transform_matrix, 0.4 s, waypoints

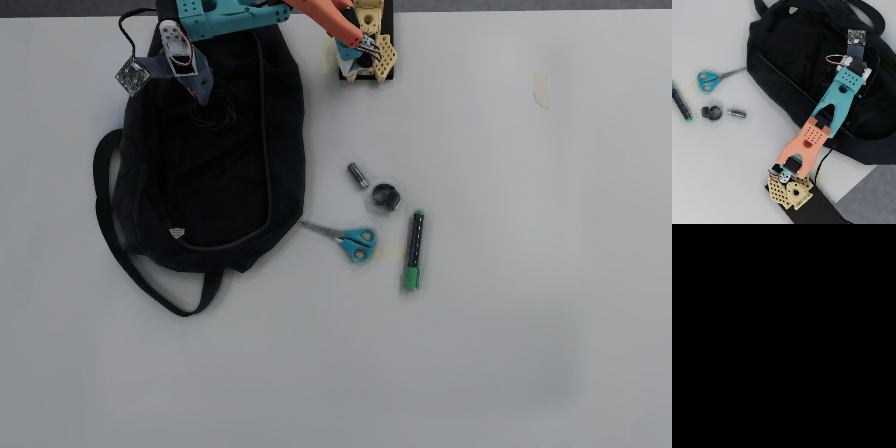R 79 -288 57, 10 -22 -97, 71 70 -9, 9. Camera 380 -24 532, -17 -5 -98, -2 100 -4
matrix: -0.702 0.705 0.097 0.079 0.676 0.703 -0.221 -0.288 -0.224 -0.090 -0.970 0.057; gripper: 0.009

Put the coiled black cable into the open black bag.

matrix: -0.695 0.713 0.092 0.075 0.685 0.696 -0.216 -0.290 -0.219 -0.087 -0.972 0.029; gripper: 0.000
